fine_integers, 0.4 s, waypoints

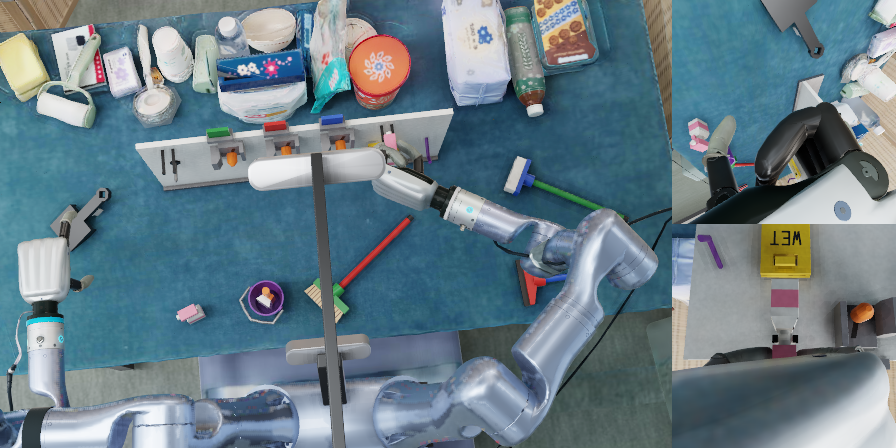R 446 -132 237, 86 4 -50, -5 100 0, 18, tips -8 95 114, -23 118 144, -32 79 99, -43 85 79, -59 88 69. L 320 419 170, 44 -49 -75, 89 11 45, 105, tips 19 66 141, 27 161 141, 27 81 76, 46 85 70, 60 86 57. Camera -5 -4 1591, 23 -2 -97, -8 -100 0
44605,-13153,23667,-502,20989,238,1752,-779,9460,11431,-2280,11771,14354,-3185,7949,9934,-4309,8506,7874,-5936,8777,6864,32026,41893,17012,17246,17015,-388,10500,1910,6642,14096,2715,16096,14133,2719,8088,7562,4561,8513,6984,6035,8559,5742

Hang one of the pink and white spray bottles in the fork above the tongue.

46394,-12998,23265,-378,20969,270,0,-783,9453,11448,-2280,11772,14355,-3185,7949,9934,-4309,8506,7874,-5936,8777,6864,32026,41893,17012,17246,17015,-388,10500,1910,6642,14096,2715,16096,14133,2719,8088,7562,4561,8513,6984,6034,8559,5740
